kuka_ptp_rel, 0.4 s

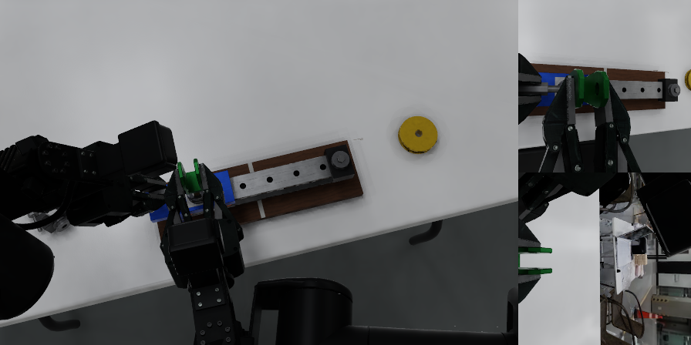R joints -25 -4 80 -80 -38 -5 -72, 404 114 158, 94 3 -33, 3 -100 0, 24. L joints -27 46 -47 -100 -3 31 -59, 410 168 124, 4 -48 -88, -100 -5 -2, 14. Camera 212 70 825, 27 -5 -96, -19 -98 0

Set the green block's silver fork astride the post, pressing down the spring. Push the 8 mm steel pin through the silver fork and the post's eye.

R: GRIP(0.0)
L: PTP_REL {A1 -6.92, A2 -5.31, A3 -2.68, A4 9.65, A5 2.45, A6 3.05, A7 -10.83}
L: GRIP(0.0)
